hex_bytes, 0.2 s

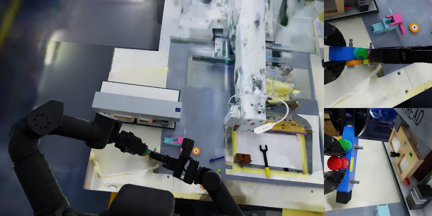R -23 1303 275, -64 63 43, 69 72 -4, 25. L -103 1274 306, 32 94 4, -42 19 -89, 26. Camera 1441, 1 93 37, 100 -1 0

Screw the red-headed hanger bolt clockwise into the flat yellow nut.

7F77FF80F7F9801D16CE48007F9800800800800FFF
